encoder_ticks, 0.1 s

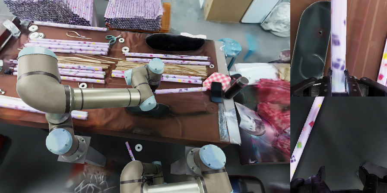R joints -169 13 104 -192 -105 -129, -118 -147 215, 30 -21 -93, 74 -56 37, 66. L joints 25 -75 103 -119 -84 15, 381 -60 903, 12 2 -99, 98 19 12, 23. Camera -137 -43 1781, 48 2 -88, 9 -100 2
125,2200,3229,-133,857,575,66,2327,1191,3216,690,1094,2213,23

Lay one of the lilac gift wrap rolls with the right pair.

25,2273,3117,-166,912,564,65,2420,1281,3102,721,1049,2369,10
